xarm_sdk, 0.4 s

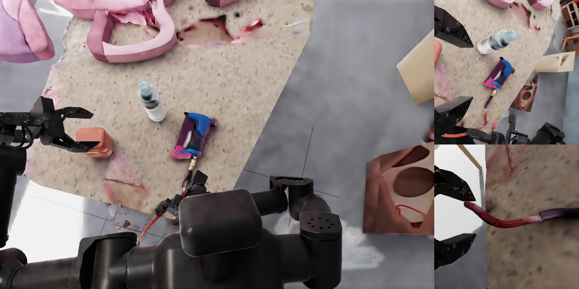R 147 181 55, -13 50 -86, -54 -76 -36, 64. L 410 352 312, 18 -68 -70, -97 -26 0, 93. Camera 46 -6 1209, 30 -2 -95, -7 -100 -1
right.set_servo_cartesian([147.0, 180.9, 55.0, -157.5, 21.8, -26.8])
right.set_gripper_position(524)
left.set_servo_cartesian([409.6, 352.2, 311.8, 179.9, -45.2, -74.8])
left.set_gripper_position(763)

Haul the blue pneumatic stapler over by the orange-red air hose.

right.set_servo_cartesian([171.8, 142.6, 121.4, -157.3, 21.9, -27.3])
right.set_gripper_position(664)
left.set_servo_cartesian([409.6, 352.4, 311.7, 179.9, -45.1, -74.8])
left.set_gripper_position(761)
